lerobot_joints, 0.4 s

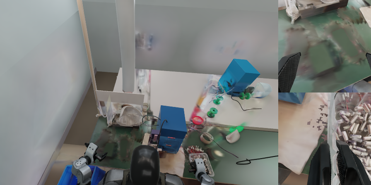R joints 39 -40 -43 -28 32 44 41, 149 -322 82, 66 13 -74, 18 -98 -1, 8. L joints 22 40 71 -47 -21 71 -81, 163 269 188, 73 -36 -59, -41 -91 5, 82. Camera -101 33 1047, 66 4 -75, 9 -100 3
{"right_j1.pos": 38.6, "right_j2.pos": -39.7, "right_j3.pos": -42.7, "right_j4.pos": -27.9, "right_j5.pos": 32.3, "right_j6.pos": 43.6, "right_j7.pos": 40.9, "right_grip.pos": 9, "left_j1.pos": 22.4, "left_j2.pos": 39.9, "left_j3.pos": 71.3, "left_j4.pos": -47.4, "left_j5.pos": -20.7, "left_j6.pos": 70.6, "left_j7.pos": -80.6, "left_grip.pos": 100}

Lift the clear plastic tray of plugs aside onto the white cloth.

{"right_j1.pos": 41.9, "right_j2.pos": -35.5, "right_j3.pos": -40.5, "right_j4.pos": -37.1, "right_j5.pos": 32.5, "right_j6.pos": 45.5, "right_j7.pos": 37.1, "right_grip.pos": 0, "left_j1.pos": 22.4, "left_j2.pos": 39.9, "left_j3.pos": 71.3, "left_j4.pos": -47.4, "left_j5.pos": -20.7, "left_j6.pos": 70.6, "left_j7.pos": -80.6, "left_grip.pos": 100}
